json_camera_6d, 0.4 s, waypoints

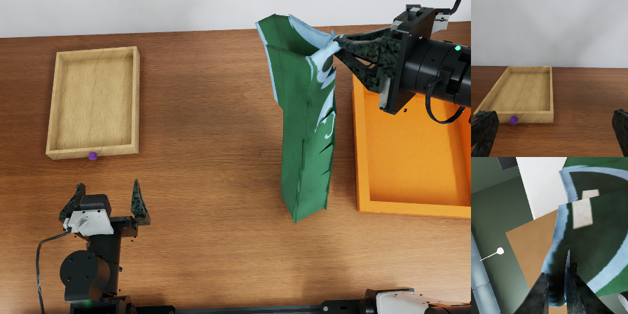R 130 -134 479, -73 -38 57, 10 76 64, 12. L -238 58 747, -5 -90 44, 100 -7 -2, 101. Camera 903, -2 -37 -93
{"right": {"position": [0.130, -0.134, 0.479], "rotation": [0.675, -0.522, 0.522, 0.097, 0.764, 0.638], "gripper": 0.012}, "left": {"position": [-0.238, 0.058, 0.747], "rotation": [-0.048, -0.439, -0.897, 0.997, -0.069, -0.019], "gripper": 0.101}}

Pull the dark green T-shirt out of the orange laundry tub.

{"right": {"position": [0.130, -0.134, 0.480], "rotation": [0.686, -0.516, 0.514, 0.094, 0.763, 0.640], "gripper": 0.000}, "left": {"position": [-0.238, 0.058, 0.747], "rotation": [-0.048, -0.439, -0.897, 0.997, -0.069, -0.019], "gripper": 0.101}}
